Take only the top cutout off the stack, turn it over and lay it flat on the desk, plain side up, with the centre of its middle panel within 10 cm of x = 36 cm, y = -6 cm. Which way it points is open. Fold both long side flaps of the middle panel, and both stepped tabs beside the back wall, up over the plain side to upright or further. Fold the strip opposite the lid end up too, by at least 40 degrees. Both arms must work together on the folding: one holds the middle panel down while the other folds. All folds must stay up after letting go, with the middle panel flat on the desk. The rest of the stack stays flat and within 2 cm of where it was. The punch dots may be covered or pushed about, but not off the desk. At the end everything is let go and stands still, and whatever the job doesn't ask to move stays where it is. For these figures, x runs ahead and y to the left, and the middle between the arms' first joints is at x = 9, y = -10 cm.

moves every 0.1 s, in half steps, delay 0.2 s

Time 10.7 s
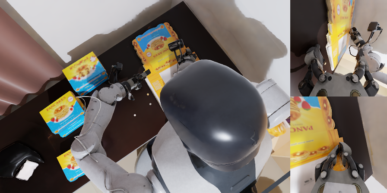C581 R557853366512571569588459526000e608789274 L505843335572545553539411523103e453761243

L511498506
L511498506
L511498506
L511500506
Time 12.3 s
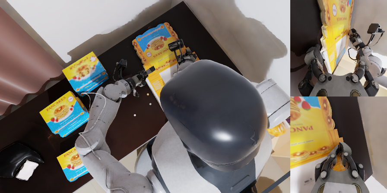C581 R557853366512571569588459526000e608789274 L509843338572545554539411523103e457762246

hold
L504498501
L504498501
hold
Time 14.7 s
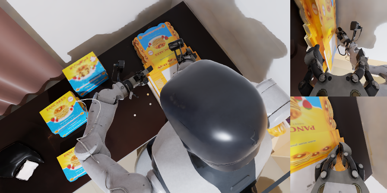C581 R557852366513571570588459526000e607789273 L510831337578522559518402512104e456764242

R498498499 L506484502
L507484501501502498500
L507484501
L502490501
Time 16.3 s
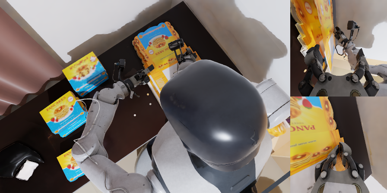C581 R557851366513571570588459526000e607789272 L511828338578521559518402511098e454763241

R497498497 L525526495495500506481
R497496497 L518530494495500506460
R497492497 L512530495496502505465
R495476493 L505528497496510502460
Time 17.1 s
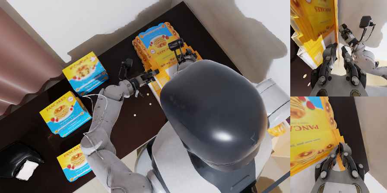C581 R556845364513572568587459526000e608789271 L518835338582526551522403514001e461765247

R494456495 L493506496
R494464498 L491508495
R494470498 L491508495
R496474499 L494506498
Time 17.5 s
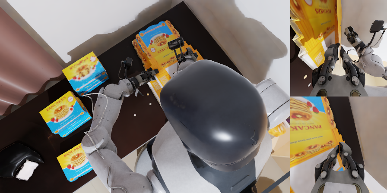C581 R555837362513572569587459526000e608788269 L517835338582526551522404514001e462765247

R497478500 L498504499
R499480502e485498480
R499482502e482498477
R500484500
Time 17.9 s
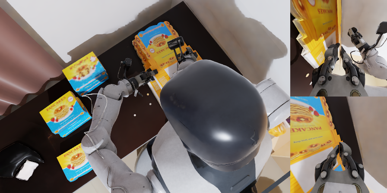C581 R554833361512571569587459527000e608788268 L517835338581527551523404515001e462765247

R502482501
R500484503
R500488503e487498487
R499492504e489498488
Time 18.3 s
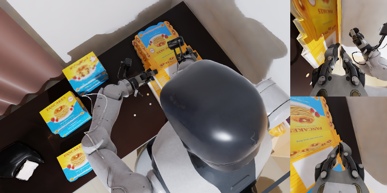C581 R554831361512572569587459526000e606788266 L517836338581527551523404515001e462765247

R502494504
R503494505
R503494505
R503494505
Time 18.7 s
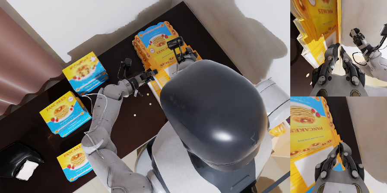C581 R554831360512572569587460527000e605788265 L517836338581527551523404515001e462765247

R502496504
R500498503
hold
hold
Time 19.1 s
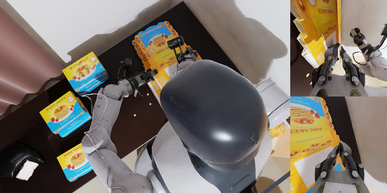C581 R554831361512571569588459526000e605788265 L517836338581527551523404515001e460764247

R502498501500500500540 L499484492497500503500
R502498501500500500540 L500470484494498508500
R500500500500500500540 L499446473493500512500
R500500500500500500540 L499434463490500515500
R500500500500500500540e486498483 L500446472494502511500
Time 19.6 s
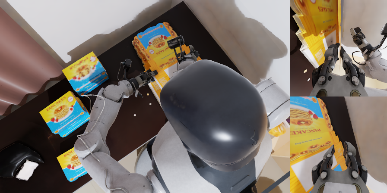C581 R554830361512571569588459526042e604788264 L517831335579535551528406521001e453760242

R500500500500500500540e484496482 L500448469494502511500
R501504496499502502540 L498448459489498517500
R500502500500500500537 L497436453490500518500
R500500500500498500522 L500456472495502509500
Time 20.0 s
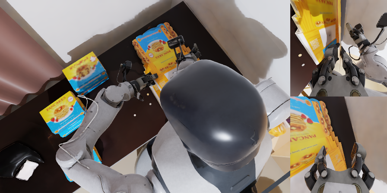C581 R554830361512571569588460526099e603788263 L516822327573548549538412529001e441752235

R500500500500496503460 L500462469495500509500
R500500500501492506460e507496485 L496460452490498515500
R502500501499490507460e512494486 L498446443490498515500
R501502498499496504460 L498464467496500507500
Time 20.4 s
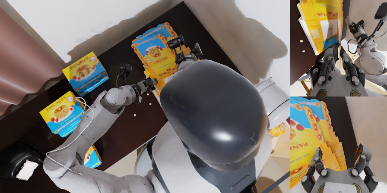C581 R554830361509571570587461529089e604787262 L515814319568558545546419535001e435744229

R503500500501494506460 L497466466495500509500
R498500499498486512460 L490464450489498517500
R503500500498484512460 L491452443489498517500
R504498501499486510467 L484452445489498517500
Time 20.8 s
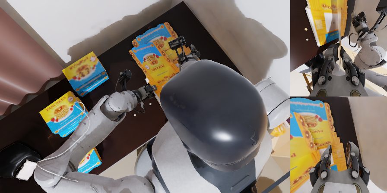C581 R553831361500572569588467535033e607786260 L514808310561568542554426541001e431737223

R503498500498486512483 L480452446487496518500
R503498500500486513500 L479456454487496518500
R506498499501484511500 L477458452489498517500
R505500497498484512500 L470458452487498518500
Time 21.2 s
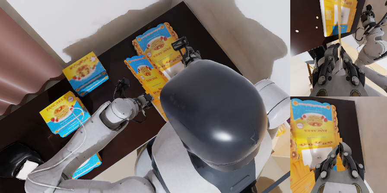C581 R553831361486572568586475544000e614785259 L509801298549580535562440551001e428730217

R506498499498486512500 L472464456487496518500
R504498498500486513500 L465470461487496518500e492450491
R503498497500482513500 L457474454483496520500e492440494
R505500497499486510500 L464482462486498517500
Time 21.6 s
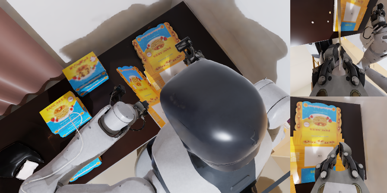C581 R553831360472571564582483554000e621782259 L502795288537589527567454558001e426723214

R506498499501486511500 L461488465486498517500
R501498496498480514500 L448492459479494522500
R507500498498488509500 L461492475486496517500e508408525
R510500498501488508500 L457494477487498518500e515418520
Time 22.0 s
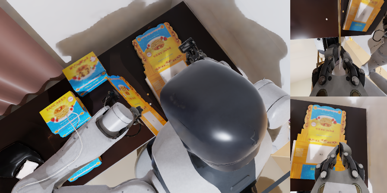C581 R552831359457569559576492565000e627780259 L493793279524596515570472566001e426709214

R502498491501480514500 L444496464482496522500
R508502494501488508500 L455494476487496518500
R506500492501486508500 L464496481493498512500e516450506
R498496483500478516500 L461498472491498511500e517450498
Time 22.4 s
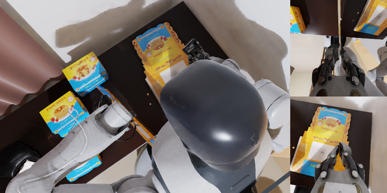C581 R554831358448565555570496571000e632777260 L484792274511599506570488570001e428694217

R502498473501478514500 L465504473492498509500
R497496463501478514500 L477510481495500506500
R489492447502476517500 L504510501e514474533
R486490439503478515500 L526506522e523466560
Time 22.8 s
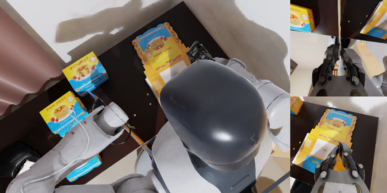C581 R552830353433558545557503582000e637774260 L478793269505600501570496571001e431687220

R482490431503480513500 L532504534
R475486427501482511500 L538504539
R483490452499488507500 L528504526e532472555
R485490456501490508500 L533506530e543464564
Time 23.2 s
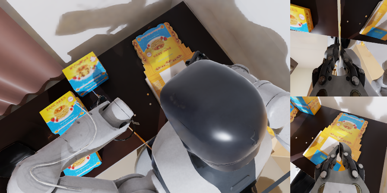C581 R548827340422550536545505589000e642769257 L484794275504600501570496571001e436683230

R481486448502490510500 L539508538
R481490448499490507500 L540508536
R482488453501492506500 L543512539e550486565
R480486452502494507500 L549518544e562486572
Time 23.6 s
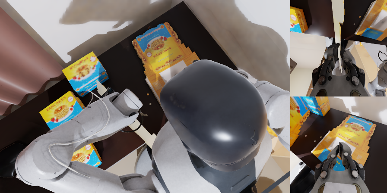C581 R545826331417547531538506592000e644766254 L491796282504600501570497571001e443679243

R480486449501494508500 L545520546
R480486449499494507500e510482491 L547526547
R480486449501494506500e510482491 L548532548
R480486446501492506500 L550534547e557518560
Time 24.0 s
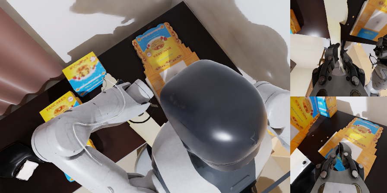C581 R541824322414543529534506594000e645763252 L500800291504600501570497571001e453680256

R488490467499496504500 L534522528e546502538
R487488469500498503500 L523532519
R482486459502496504500 L525548526501500498500
R478484448499494507500 L534558528
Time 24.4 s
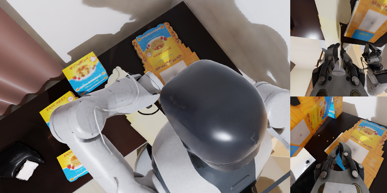C581 R539822315413542526531505595000e646761250 L507806299504600501570496571001e461684266

R487490469 L521536515
R487488466499498504500 L512542507
R482484456502498504500 L508560506501500498500
R482484453 L507558501
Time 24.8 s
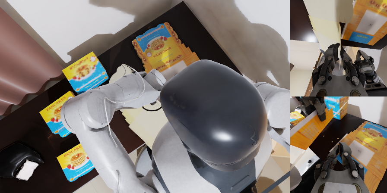C581 R536821307411540524528505596000e646758247 L511815303505600502570495571001e465692272

R485486464499498504500 L505550497
R487488471 L503544500
R491490477500498503500 L503538497
R490490481 L501530498
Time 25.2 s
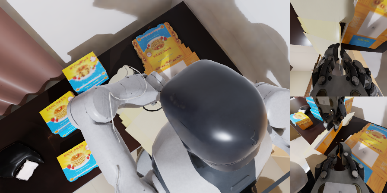C581 R533819300411538523526505596000e646756245 L512826304506600502570494571001e466700275

R492492485 L503524500
R495492488 L503520500
R495494491 L504516498
R495494493500500503500 L501514498e491518498
